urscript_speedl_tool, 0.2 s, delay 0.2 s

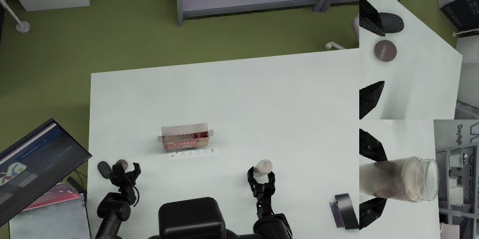R 392 1377 313, 13 38 92, 99 -1 -14, 70. L -314 1382 327, -26 68 69, 93 -1 36, 94. Camera 1468, -2 92 39, 100 2 0

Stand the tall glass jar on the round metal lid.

speedl(in_tool([-0.004, -0.250, -0.021, 0.53, 0.00, -0.23]), a=5) # right
rq_move(177) # right
speedl(in_tool([-0.021, 0.100, -0.134, -0.52, 0.12, 0.44]), a=5) # left
rq_move(0) # left
